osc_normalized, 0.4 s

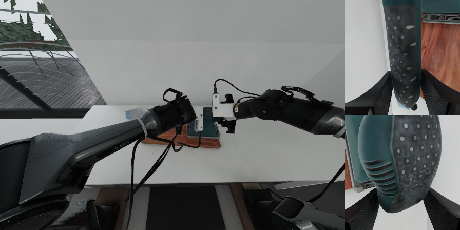R 342 -191 186, 56 4 -83, 83 -4 56, 61. L 350 20 188, 65 -2 -76, -76 -1 -65, 37. Camera 32 55 526, 68 -3 -73, -2 -100 2

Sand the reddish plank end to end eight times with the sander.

[0.028, 0.358, 0.007, 0.005, 0.001, -0.002, 0.47, 0.026, 0.361, -0.006, 0.004, -0.004, -0.005, 1.00]
